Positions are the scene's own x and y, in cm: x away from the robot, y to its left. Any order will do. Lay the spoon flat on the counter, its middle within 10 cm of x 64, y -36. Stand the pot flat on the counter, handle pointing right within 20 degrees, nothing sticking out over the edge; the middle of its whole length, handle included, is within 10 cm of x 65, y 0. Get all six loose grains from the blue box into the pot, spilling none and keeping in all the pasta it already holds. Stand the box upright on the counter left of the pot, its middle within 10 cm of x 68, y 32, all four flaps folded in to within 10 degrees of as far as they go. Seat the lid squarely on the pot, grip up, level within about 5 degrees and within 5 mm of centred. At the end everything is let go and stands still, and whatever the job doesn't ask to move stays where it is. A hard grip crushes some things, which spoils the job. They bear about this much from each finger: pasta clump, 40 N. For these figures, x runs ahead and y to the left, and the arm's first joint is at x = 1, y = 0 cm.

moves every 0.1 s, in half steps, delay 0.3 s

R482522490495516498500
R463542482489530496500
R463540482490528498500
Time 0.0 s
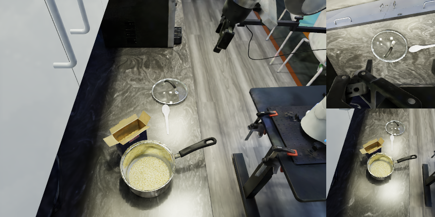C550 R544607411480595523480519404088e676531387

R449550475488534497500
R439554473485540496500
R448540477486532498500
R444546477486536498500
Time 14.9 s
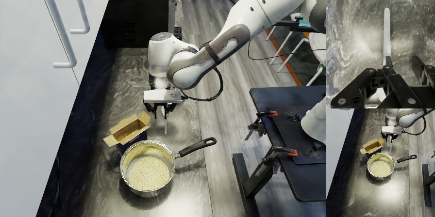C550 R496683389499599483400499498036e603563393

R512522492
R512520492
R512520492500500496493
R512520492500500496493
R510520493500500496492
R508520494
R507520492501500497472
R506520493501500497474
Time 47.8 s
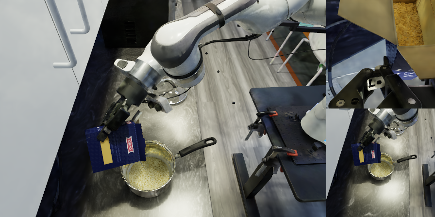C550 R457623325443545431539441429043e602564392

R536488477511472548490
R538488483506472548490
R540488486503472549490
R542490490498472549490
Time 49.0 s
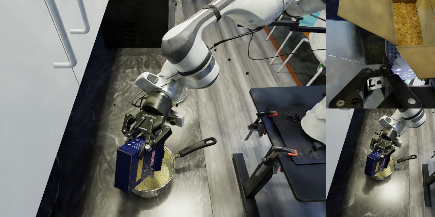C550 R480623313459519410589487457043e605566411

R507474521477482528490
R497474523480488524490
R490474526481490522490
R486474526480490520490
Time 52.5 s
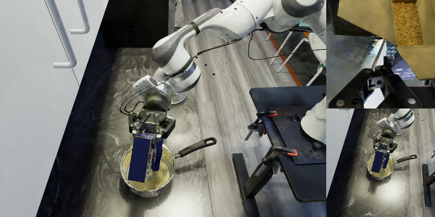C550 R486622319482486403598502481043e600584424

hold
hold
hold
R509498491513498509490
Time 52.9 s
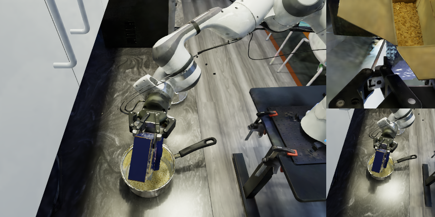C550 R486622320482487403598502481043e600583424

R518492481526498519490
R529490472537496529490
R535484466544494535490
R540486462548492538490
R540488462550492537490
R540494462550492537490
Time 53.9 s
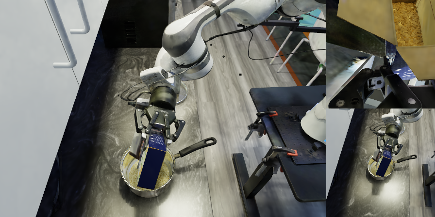C550 R494619313486517402595530492043e607567417

R541500468548488538490
R539502469548486538490
R540504471547486536490
R539510474547486536490
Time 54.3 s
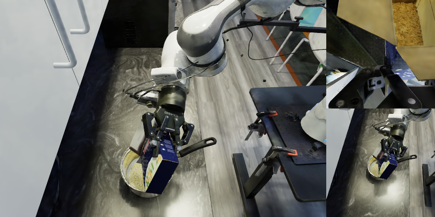C550 R500620308487537408589546505043e612557410

R536512477547484536490
R532518479548484538490
R530520480548484538490
R529522482547482536490
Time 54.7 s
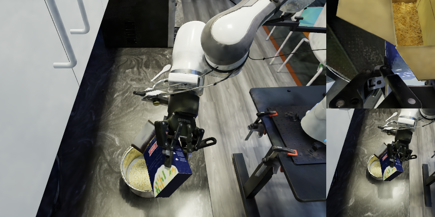C550 R507621304485555418580556523043e619548402

R528524483547482536490
R524526485544482535490
R521528484544482535490
R519532485542482534490
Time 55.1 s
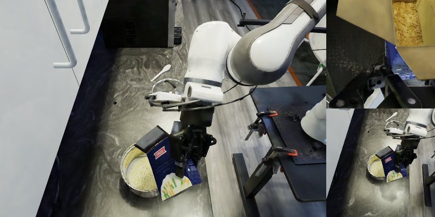C550 R513627301482571432567560544043e625543394

R517532484542482534490
R515534484541480532490
R512534483539480533490
R511536482539478533490
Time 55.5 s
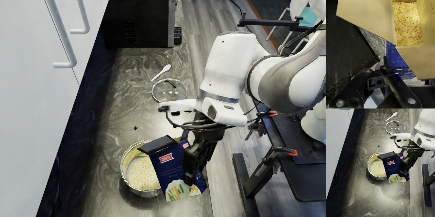C550 R517633301475581448552557563043e629540387

R511536480537478534490
R510538478537478534490
R510540478535476534490
R509542476534474535490
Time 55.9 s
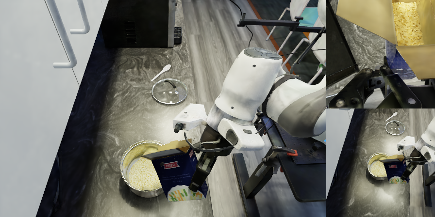C550 R519641301467587464537547580043e630540382

R511542475533474533490
R511546475533474533490
R511548471533472533490
R507552468530470532490
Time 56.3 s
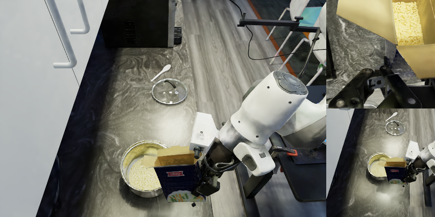C550 R520648302455587478520533592043e630540377

R507558466530470532490
R501564464528470533490
R497566464530470532490
R490574463521478523490
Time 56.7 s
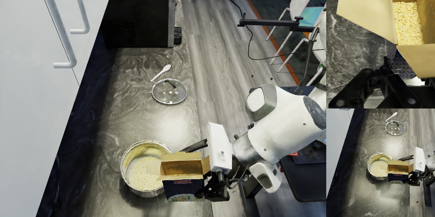C550 R522653303442581488503516599043e631541373

R486576460513486514490
R484574459506490508490
R483568462502492505490
R484560464502494505490
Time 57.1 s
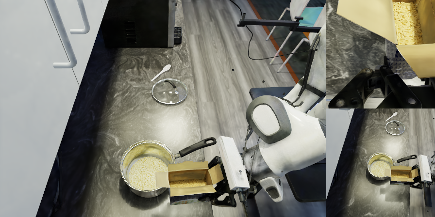C550 R525662304432573492490503600043e629543368

R485550463502494504490
R487540462502494504490
R489536461502494504490
R490534463502494504490
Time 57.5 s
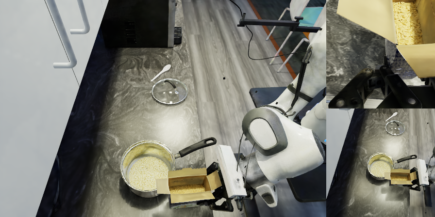C550 R524670304431572492489501599043e625546366

R490534463502494504490
R491536465502494504490
R491536465500494504490
R492532464500494504490
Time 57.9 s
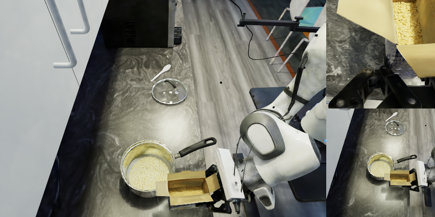C550 R524673303431572492489501599043e623548364

R492526464502494504490
R492520462502494504490
R492518462502494504490
R492518464501494502490
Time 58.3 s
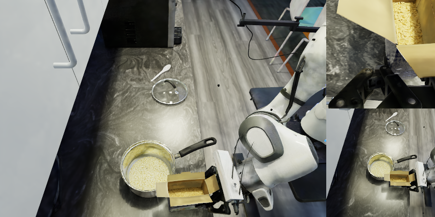C550 R524675303431572492489501599043e622549364

R493518466501494502490
R493518470
R495514478
R495508489
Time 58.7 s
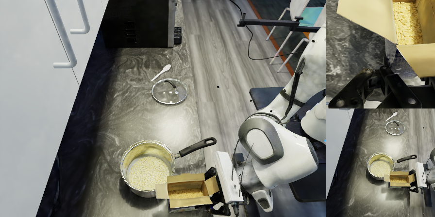C550 R523676302431572491488501599043e621549363

R497502497
hold
R502500504
R504500505
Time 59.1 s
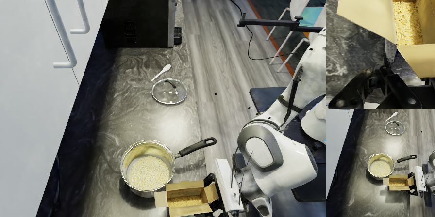C550 R523678298430571490486500599043e619552361

R504500505
R504500505
R504500505
R504500505
R504500505
R504500505
R504500505
R504500505
R504500505
R504500505
R504500505
R504500505
R504498505500500500536
R504498505500500500536
R503498503500500500536
R503498501500500500529
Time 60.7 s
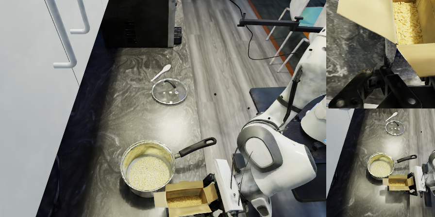C550 R522678298430571490486500599043e619552361

R523474498500498500520
R544452500500498500512
R563432502
R577420505
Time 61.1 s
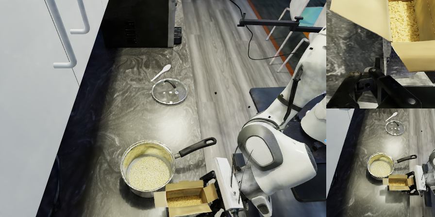C550 R523678299430571491487500599071e620551362

R565418503503498501472
R550422504504498500472
R530428504504498500460
R521432502504498500460
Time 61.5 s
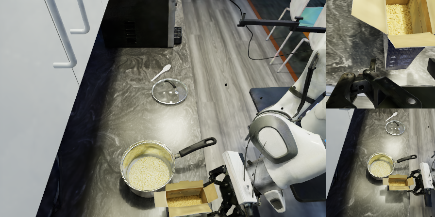C550 R530669300430571489486502599077e627545365

R513436499503498497460
R507436497504498494460
R491442495506498489461
R478450495506498484470
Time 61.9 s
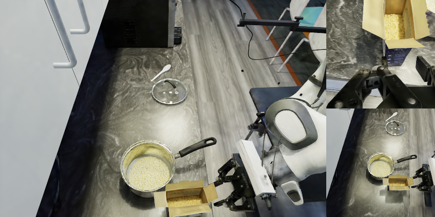C550 R534658301430571489486502599044e636539369

R457468493506496480479
R442484489505496476488
R428498482505494476500
R423512476505494478500
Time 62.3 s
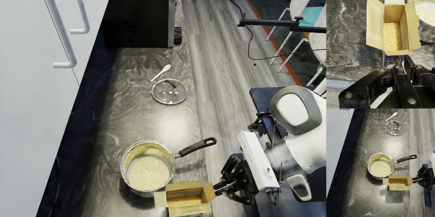C550 R534649301434574491487501599008e640537372

R430532472504494480500
R443546471504496480500
R457524473501506482500
R467494475496518482500
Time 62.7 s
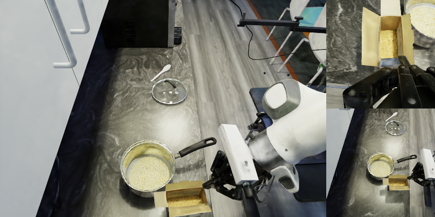C550 R526645302442581491487501599000e638538372

R471476476493530484500
R474470477490538483500
R475476478489542481500
R476484480486546480500
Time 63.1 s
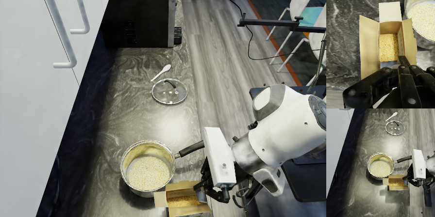C550 R521647301447585493493504600000e633540371

R472492477486548478514
R468498473484548479513
R464506468483548477523
R461512467483548477515
